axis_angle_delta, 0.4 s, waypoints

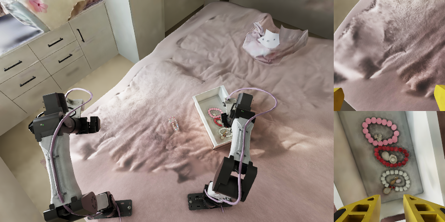R 327 -361 168, 47 -8 -88, -1 -100 9, 24. L 280 281 306, 48 1 -88, 1 -100 -1, 94. Camera -117 -39 979, 54 -3 -84, -8 -100 -2

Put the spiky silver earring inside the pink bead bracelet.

right position: 0.0 0.1 0.7; rotation: -0.07 -0.88 0.47 1.5; gripper: 2.3
left position: 0.0 0.0 0.0; gripper: 9.4
